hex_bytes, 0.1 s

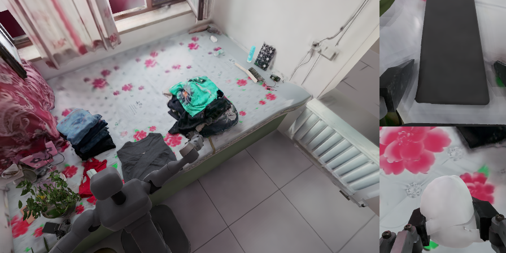R -19 1631 958, -28 87 42, 84 1 55, 45. L -997 1700 243, -77 62 10, 13 -1 99, 88. Camera 1701, 0 82 58, 100 0 0

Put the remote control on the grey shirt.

8008008008008008008E680880B8018008008005CE
